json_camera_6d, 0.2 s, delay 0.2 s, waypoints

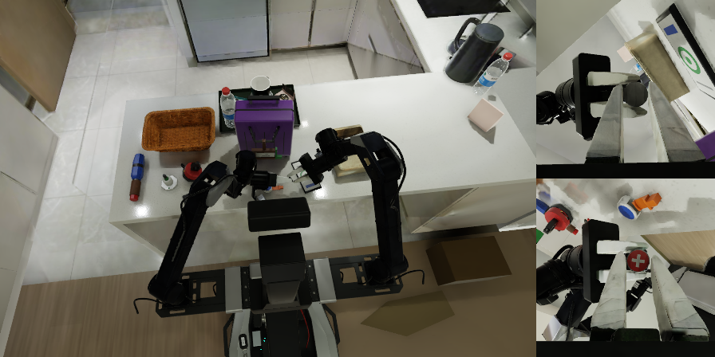R 91 -1 1095, -74 41 54, 57 80 18, 21. L 74 6 1097, 98 6 20, -19 -9 98, 21. Camera 1065, -2 -46 -89
{"right": {"position": [0.091, -0.001, 1.095], "rotation": [0.361, -0.441, 0.822, 0.573, 0.800, 0.177], "gripper": 0.021}, "left": {"position": [0.074, 0.006, 1.097], "rotation": [-0.080, 0.994, 0.080, -0.192, -0.094, 0.977], "gripper": 0.021}}

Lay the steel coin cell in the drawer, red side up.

{"right": {"position": [0.092, -0.002, 1.096], "rotation": [0.359, -0.444, 0.821, 0.573, 0.799, 0.181], "gripper": 0.018}, "left": {"position": [0.075, 0.006, 1.098], "rotation": [-0.082, 0.993, 0.082, -0.193, -0.096, 0.976], "gripper": 0.038}}
